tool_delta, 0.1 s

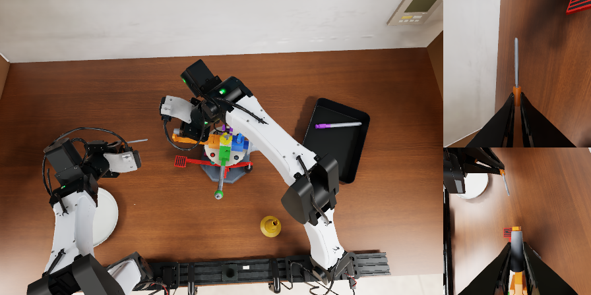R -101 710 327, -54 84 0, 14 8 99, 19. L -289 755 305, 23 60 76, 15 76 -64, 10. Camera 903, 0 93 37, 100 0 0

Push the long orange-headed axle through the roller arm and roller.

R500500500500500500481 L533470519508508525490
